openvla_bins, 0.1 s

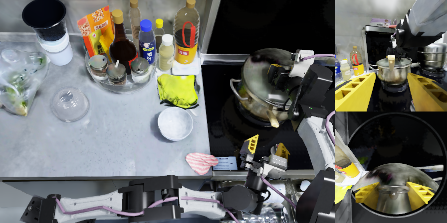R 378 -140 857, 2 -66 75, 100 6 3, 55. L 276 87 731, 34 -92 21, 94 33 -10, 63. Camera 881, 5 -47 -88

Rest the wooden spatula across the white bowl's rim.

128 129 128 127 128 128 119 128 128 128 128 128 128 168
